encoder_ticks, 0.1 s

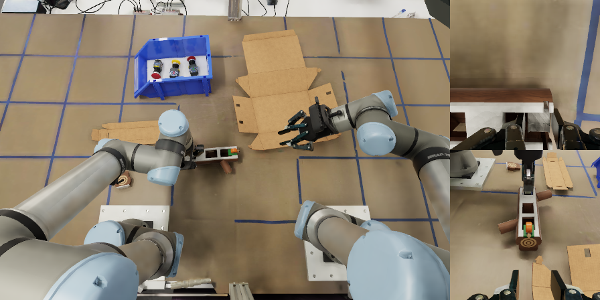R joints 70 -104 136 -96 -46 -126, 328 -151 173, -7 76 -64, 100 9 0, 36. L joints -100 -86 -143 -41 91 165, 299 183 47, -1 0 -100, -9 100 0, 30. Camera 28 52 959, 31 -1 -95, 0 -100 1
2842,865,3594,959,1526,610,36,905,1069,425,1578,3080,3923,30

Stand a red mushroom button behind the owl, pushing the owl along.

2842,865,3594,959,1526,610,35,903,1131,459,1483,3080,3922,39
